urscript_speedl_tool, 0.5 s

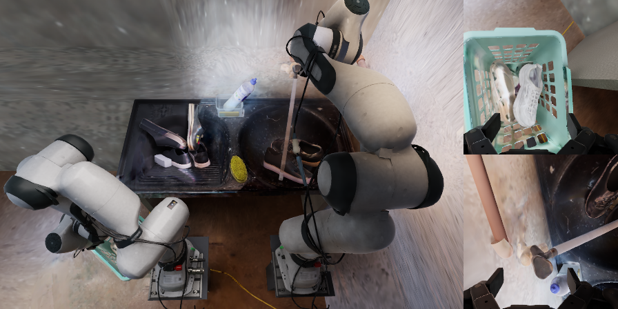R 263 654 803, -13 88 45, -22 42 -88, 86. L -608 1245 299, 9 94 32, 64 -30 71, 89. Camera 1000, -1 86 51, 100 1 0

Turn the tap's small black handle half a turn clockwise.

speedl(in_tool([0.000, 0.000, -0.038, 0.01, 0.00, 0.00]), a=5) # right
rq_move(1) # right
speedl(in_tool([0.000, 0.000, 0.000, 0.00, 0.00, 0.00]), a=5) # left
rq_move(0) # left
